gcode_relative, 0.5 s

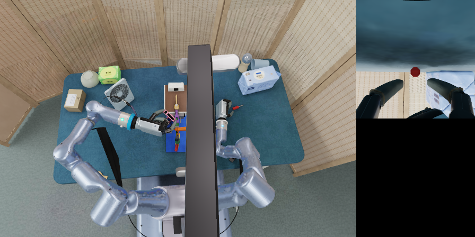R 493 -326 24, 24 -83 -50, 96 28 -1, 32, tips 3 71 132, 5 127 139, -7 87 84, -25 86 81, -44 91 80. L 331 38 362, 63 -74 -23, -77 -64 -3, 60, tips -1 55 138, 0 135 146, 11 83 87, 29 84 82, 48 90 80. Camera -38 22 1253, 37 -2 -93, -8 -100 -1

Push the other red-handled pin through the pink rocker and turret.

T1 G91 G1 X0.0 Y0.0 Z0.0 A0.0 B0.0 C0.0 S30.7
T2 G91 G1 X-2.6 Y2.8 Z-1.0 A0.0 B0.0 C0.0 S13.5
